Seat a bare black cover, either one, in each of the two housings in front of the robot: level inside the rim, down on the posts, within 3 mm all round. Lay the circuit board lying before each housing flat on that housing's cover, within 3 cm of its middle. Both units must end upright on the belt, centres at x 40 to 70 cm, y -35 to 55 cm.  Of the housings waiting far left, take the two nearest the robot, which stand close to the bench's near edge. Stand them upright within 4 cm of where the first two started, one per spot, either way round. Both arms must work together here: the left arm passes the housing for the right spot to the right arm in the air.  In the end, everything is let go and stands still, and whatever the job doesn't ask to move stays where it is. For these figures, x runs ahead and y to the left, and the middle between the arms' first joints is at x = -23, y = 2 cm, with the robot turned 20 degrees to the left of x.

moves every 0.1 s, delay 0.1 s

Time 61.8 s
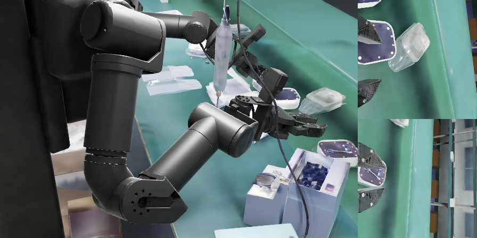C531 R590649493588531537539500408034e474635409 L581667580581558488485501401061e448611590

L474503474500514502500
L474503475501514502500
L474501476501515502500
L474500475501515502500
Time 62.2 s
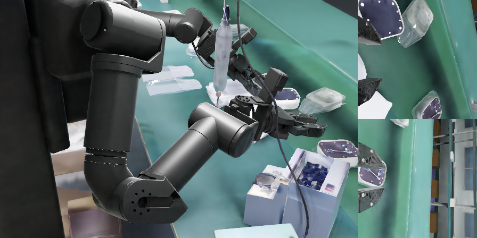C531 R590649493588531537539500408034e474635409 L571668569575560472465501406059e442610595

L475500476501514501500
L475500475500514501500
L475501475501514501500
L475501476501514501500
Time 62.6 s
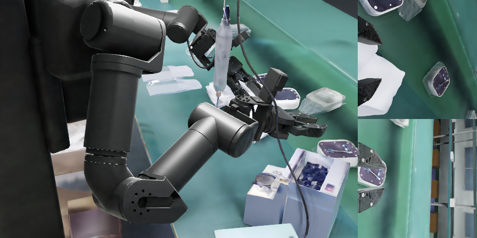C531 R590649493588531537539500408034e474635409 L561669558567562458447501415059e438607598

L475501474501515502500
L475502476501514502500
L476501475501514501500
L475503476501514501500
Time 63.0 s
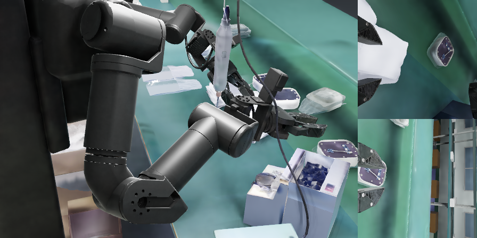C531 R590649493588531537539500408034e474635409 L551669548555564447430500428059e436605600

L475503475501515501500
L475503475501515501500
L475503476501514501500e498503499
L474504476501514501500e498504499
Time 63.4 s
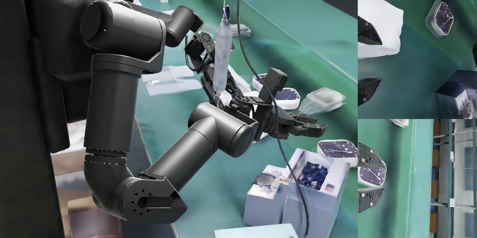C531 R590649493588531537539500408034e474635409 L541670537542566437417500445059e436604601

L474506474501514501500
L474506474501514501500
L475505473501514500500
L475505474501514500500
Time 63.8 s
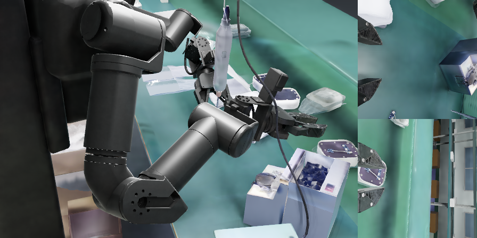C531 R590649493588531537539500408034e474635409 L531673528528568432408500462059e436605600

L474505473501515501500
L475505474501515501500
L475505474501515500500
L475505474502515500500
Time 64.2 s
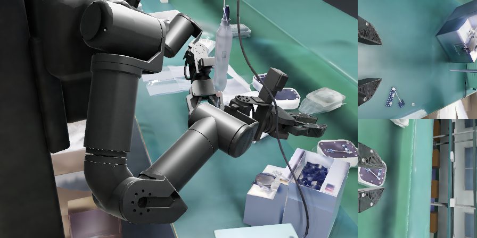C531 R590649493588531537539500408034e474635409 L521675517513569429402500482059e439605599

L474505474502514500500
L485502484500508500500e503506495
L486503487500508501500e503506495
L485503484500509500500
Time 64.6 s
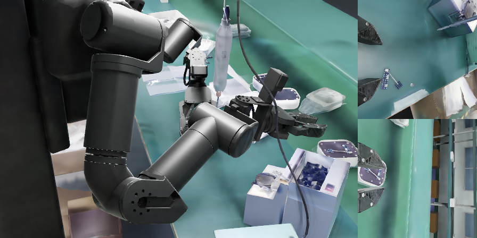C531 R590649493588531537539500408034e474635409 L513677509502571429400501498059e441606597

L484503482500509500500
L489502490500505501500
L492501492500504500500
L492501492501505500500
